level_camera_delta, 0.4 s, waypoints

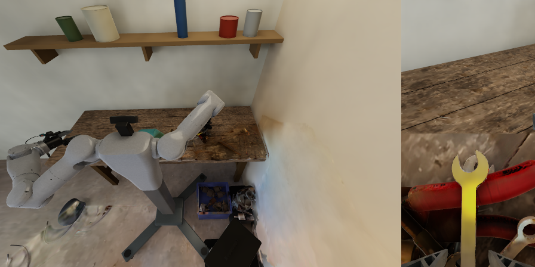R 6 894 796, -23 96 -15, -56 0 83, 25. L -845 726 637, 46 26 85, 88 -3 -47, 83. Camera 942, -1 76 65, 100 2 0

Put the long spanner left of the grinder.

R498506499500500500501
